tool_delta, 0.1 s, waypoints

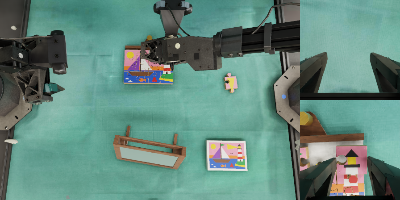R 54 620 268, 3 92 39, 100 -1 -4, 37. L -237 551 166, 29 96 4, 15 -1 -99, 51. Camera 664, 0 98 19, 100 0 0

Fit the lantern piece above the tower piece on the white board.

R498495498503500500489 L500500500499499500499
